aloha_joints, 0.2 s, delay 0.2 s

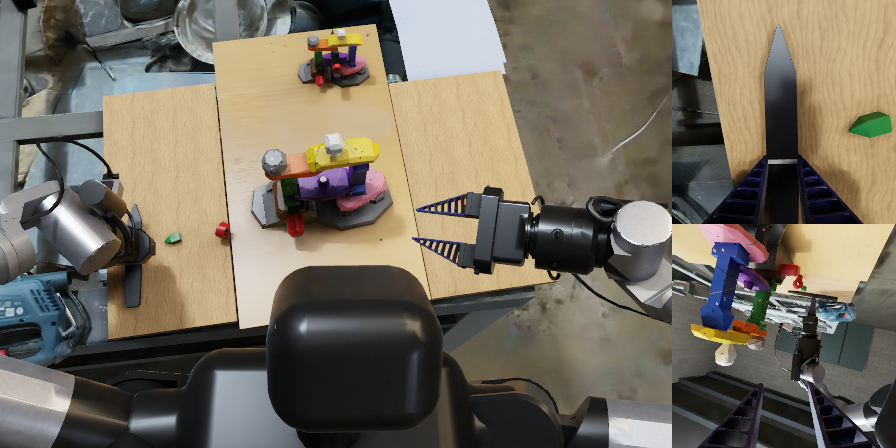R joints -113 -122 116 -130 -179 45 -23, 282 -140 224, 25 89 -37, -96 17 -24, 40. L joints 26 128 14 -127 96 44 41, 302 340 15, 18 1 -98, 6 -100 0, 27. Camera -9 -1 1063, 33 -2 -94, -2 -100 1
[0.456, 2.228, 0.242, -2.225, 1.680, 0.775, 0.721, 0.26, -1.965, -2.128, 2.022, -2.267, -3.131, 0.780, -0.405, 0.39]

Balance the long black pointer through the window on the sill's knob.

[0.460, 2.232, 0.246, -2.219, 1.696, 0.779, 0.732, 0.18, -1.965, -2.128, 2.022, -2.267, -3.131, 0.780, -0.405, 0.40]
